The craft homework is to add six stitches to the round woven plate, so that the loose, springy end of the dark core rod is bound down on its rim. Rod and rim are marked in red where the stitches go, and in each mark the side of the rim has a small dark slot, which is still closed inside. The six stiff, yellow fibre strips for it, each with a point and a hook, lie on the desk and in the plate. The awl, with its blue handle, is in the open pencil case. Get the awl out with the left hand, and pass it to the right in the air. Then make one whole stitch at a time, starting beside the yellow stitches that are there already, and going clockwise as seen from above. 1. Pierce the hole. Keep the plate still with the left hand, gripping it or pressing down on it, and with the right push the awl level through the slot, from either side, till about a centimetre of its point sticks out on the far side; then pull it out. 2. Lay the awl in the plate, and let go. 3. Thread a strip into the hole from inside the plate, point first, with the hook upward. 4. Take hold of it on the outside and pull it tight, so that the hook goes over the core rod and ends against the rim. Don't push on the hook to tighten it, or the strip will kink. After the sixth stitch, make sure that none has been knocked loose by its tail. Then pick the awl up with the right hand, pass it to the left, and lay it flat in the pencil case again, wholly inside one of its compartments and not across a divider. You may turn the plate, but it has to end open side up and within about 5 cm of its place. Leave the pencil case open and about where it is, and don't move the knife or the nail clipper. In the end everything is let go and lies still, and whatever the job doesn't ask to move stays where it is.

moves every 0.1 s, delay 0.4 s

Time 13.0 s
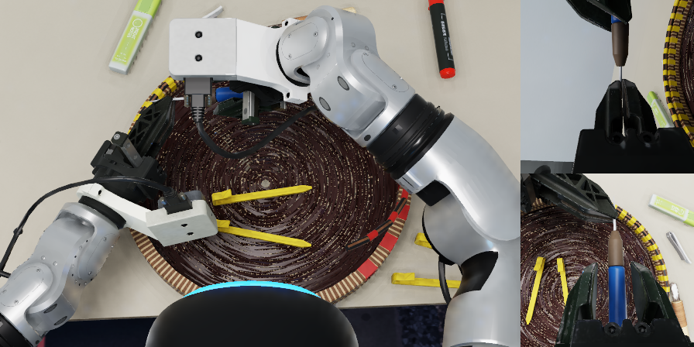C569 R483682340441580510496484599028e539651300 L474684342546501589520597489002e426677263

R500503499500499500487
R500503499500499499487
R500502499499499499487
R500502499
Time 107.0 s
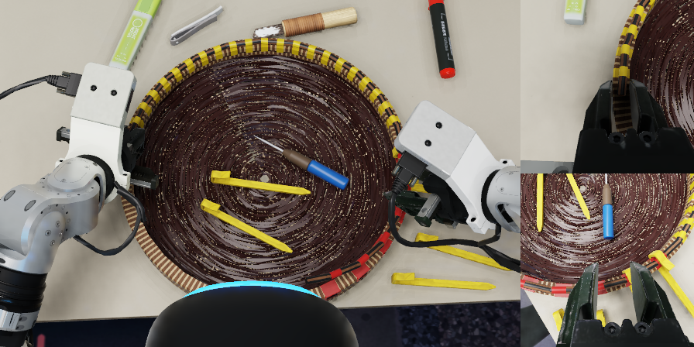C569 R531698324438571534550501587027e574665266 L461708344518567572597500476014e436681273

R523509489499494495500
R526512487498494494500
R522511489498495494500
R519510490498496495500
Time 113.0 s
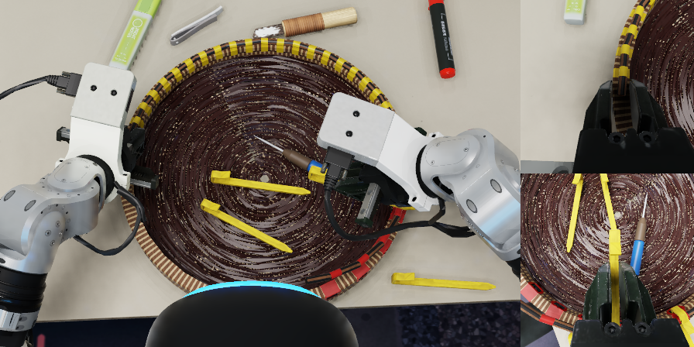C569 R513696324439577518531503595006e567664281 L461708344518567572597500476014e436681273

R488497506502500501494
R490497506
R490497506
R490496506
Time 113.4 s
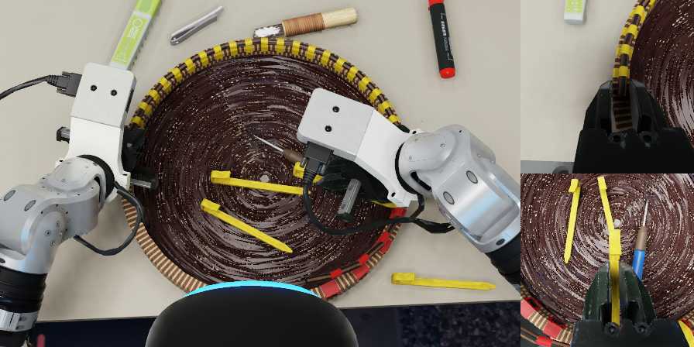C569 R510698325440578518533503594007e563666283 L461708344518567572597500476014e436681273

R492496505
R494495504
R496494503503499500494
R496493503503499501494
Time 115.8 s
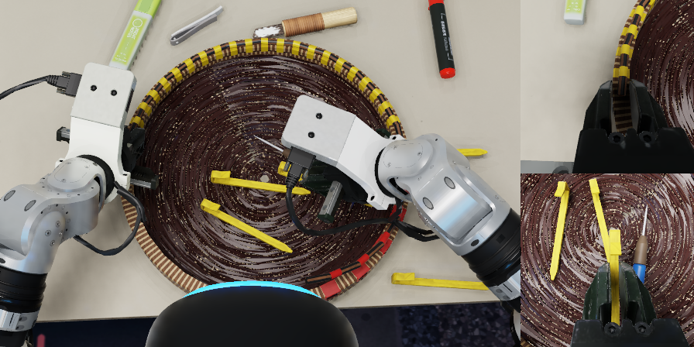C569 R507706328439576522534500594007e561670283 L461708344518567572597500476014e436681273

R514501492
R517502492
R516503495
R517503497 L497500500
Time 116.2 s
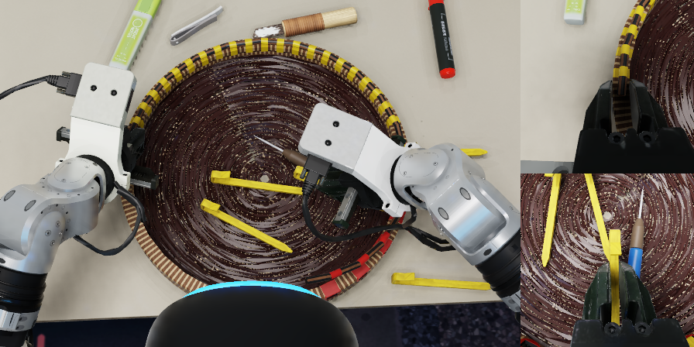C569 R511707327440576524535499594007e563670280 L461708344518567572597500476014e436681273

R513501497 L497500500
R514501496 L498500500
R511501496 L498500500
R508501497
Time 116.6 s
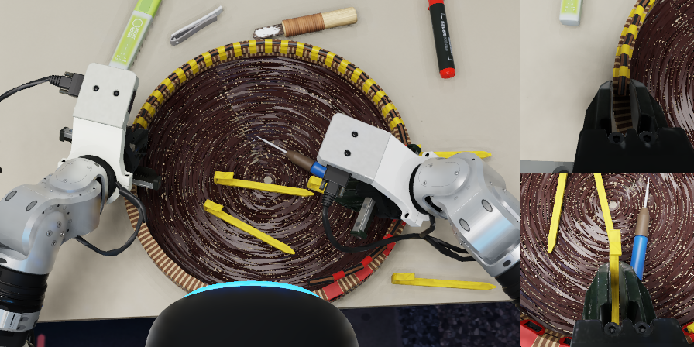C569 R515707325439576522534500594006e567669277 L462708343519567572597499475014e436682273

R508501497
R509501497
R510501496
R507501498
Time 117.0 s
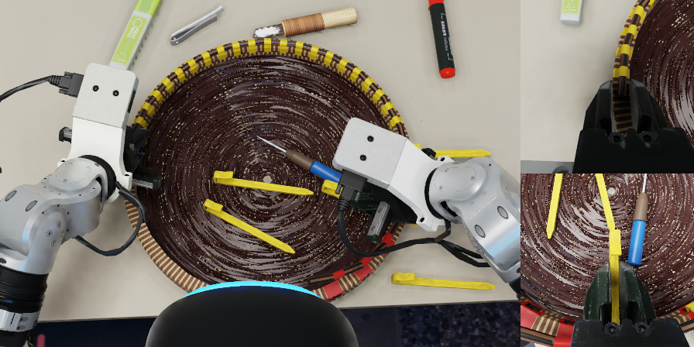C569 R519708324439576522534500594006e569669274 L462708344519567572597499475014e436682273

R504501499
R502501499
R503501499
R503501499
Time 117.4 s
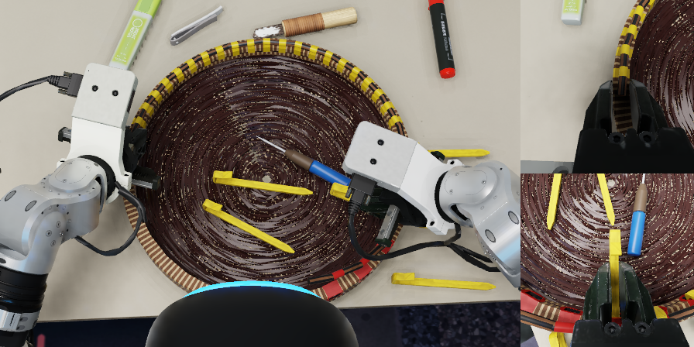C569 R521708323439576523534499594006e570668273 L461708343519567572597500475014e436682273

R503501499
R502501499
hold
hold
hold
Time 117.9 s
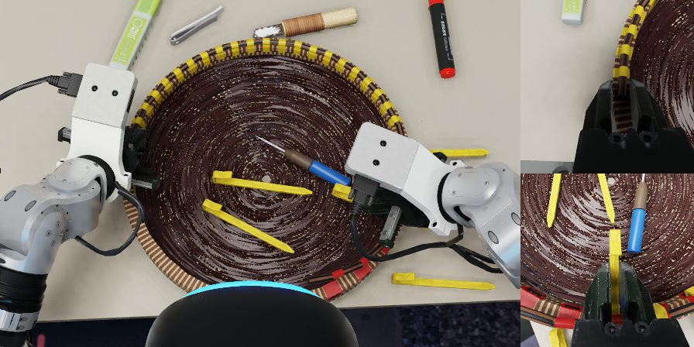C569 R521708323439576523534499594007e570668272 L461708343519567572597500475014e436682273

hold
R500500500500500500520
R500500500501500500520
R500500500500500500516
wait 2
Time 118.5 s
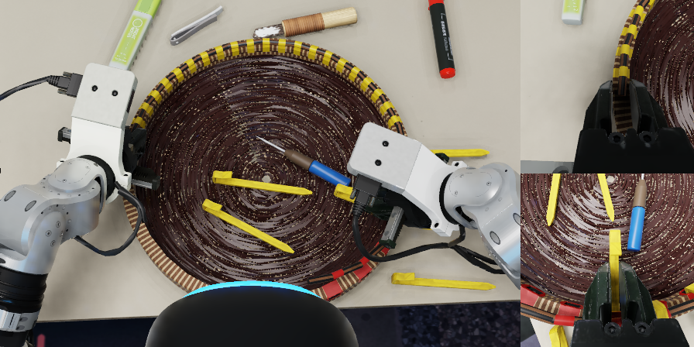C569 R522708323439576523534500594008e570668272 L461708343519567572597500475014e436682273

hold
hold
R501491499
R503481498501500501500
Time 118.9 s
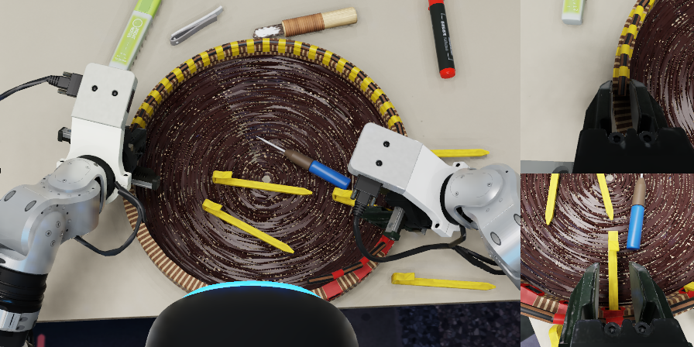C569 R522708323440576523535499594025e571667272 L461708343519567572597500475014e436682273

R515468494502500506500
R525460490503500510500
R530472488504499512500
R525483491506498513500
R522494494506499511500
R521495497505500508500
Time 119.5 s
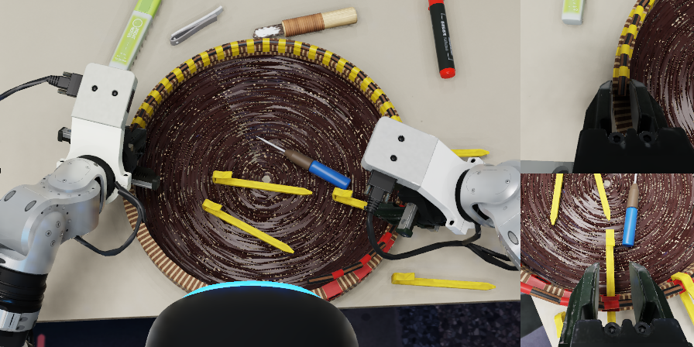C569 R526701322438575524536500593025e573665269 L461708343519567572597500475014e436682273

R516496498504500506500
R513500498503500504500
R510504498502501503500
R508506498501501503500
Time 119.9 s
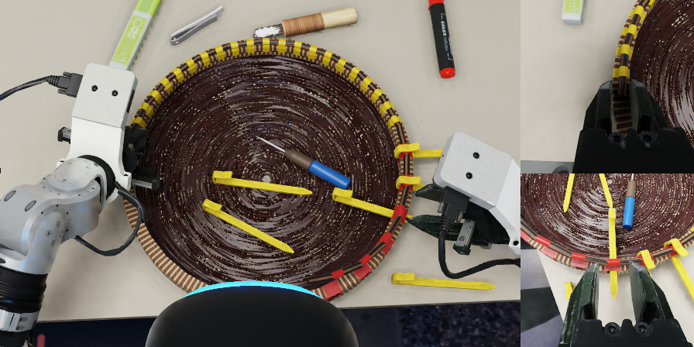C569 R535697317428565526535501594025e577662260 L461708343519567572597500475014e436682273

R508506498
R509506497500500502500
R509507496
R508507497500500502500
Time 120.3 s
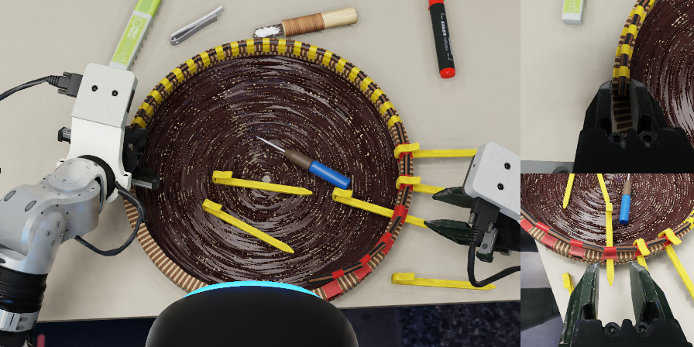C569 R538697317425560528535500594025e577662257 L461708343519567572597500475014e436682273

R505505498
R503503499
R502502498
R502502498
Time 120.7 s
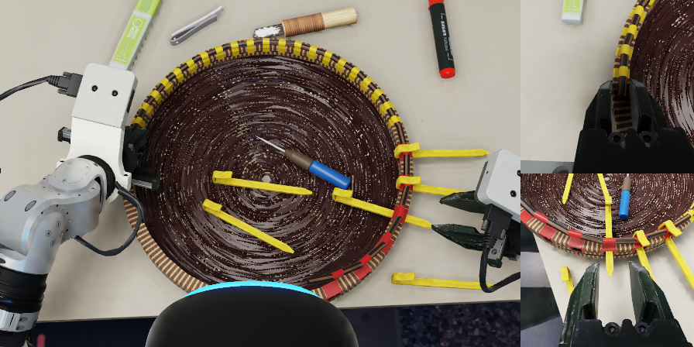C569 R541699316424558529535500594025e577664256 L461708343519567572597500475014e436682273

R502502498
R502501499
hold
hold
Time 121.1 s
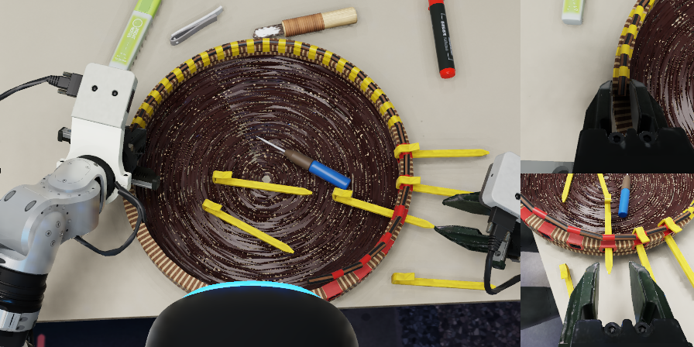C569 R541699316423557529535500594025e577664255 L461708343519567572597500475014e436682273

hold
R497506500
R495512501
R490520502
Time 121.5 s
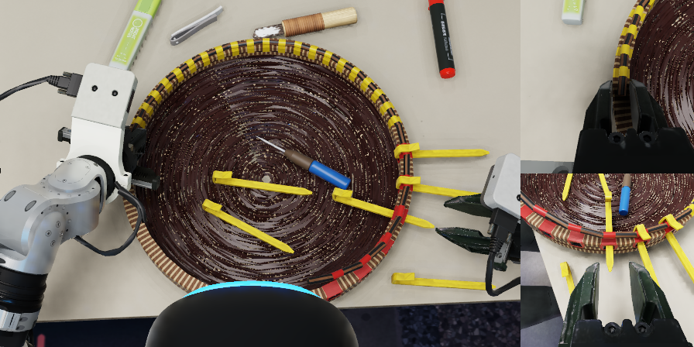C569 R542700316423557529535500594025e577665255 L461708343518567572597500475014e436682273

R486523503
R486519504
R487514504
R493507503500499499475
R496504500500499499475
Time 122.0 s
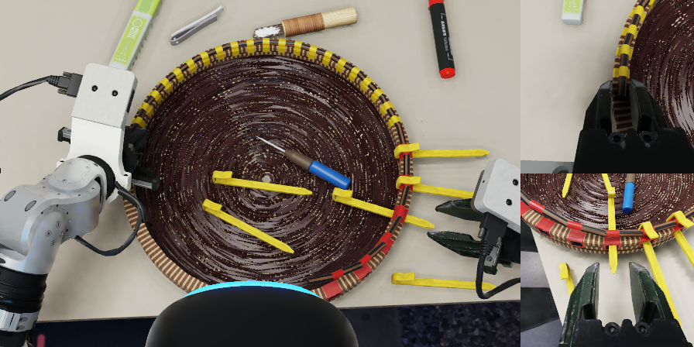C569 R539704316423557528535501594025e576667256 L461708343518567572597500475014e436682273

R499502500500499499486
R498501500500499500494
R498501499500499500494
R499501499500500500494
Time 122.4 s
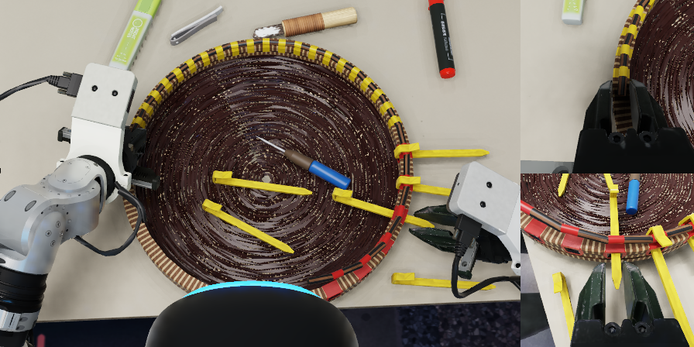C569 R536708317423557528534500594011e574670257 L461708343518567572597500475014e436682273

R502502498501500503494
R505502497502500505494
R512503495503500510494
R518503493504501513494
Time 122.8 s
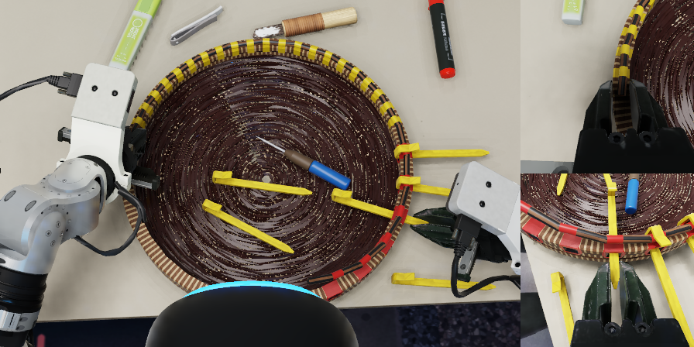C569 R536708317423557528534500594007e574670257 L461708343518567572597500475014e436682273

R523503491503501511494
R525502491502501507494
R519501493501501503494
R515500494
